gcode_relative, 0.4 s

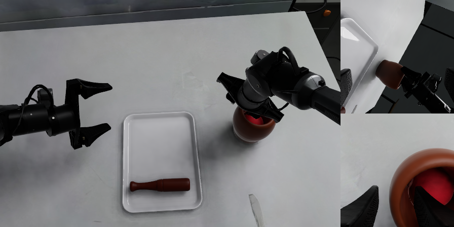R 359 -208 97, 27 -7 -96, -70 -70 -15, 37. L 373 124 140, 37 -84 -39, 48 -18 86, 99. Camera 17 23 745, 47 -7 -88, -14 -99 0

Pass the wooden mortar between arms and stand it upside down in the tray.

T1 G91 G1 X0.0 Y0.2 Z0.3 A0.1 B0.0 C-0.3 S33.4
T2 G91 G1 X0.0 Y0.0 Z0.0 A0.0 B0.0 C0.0 S99.8
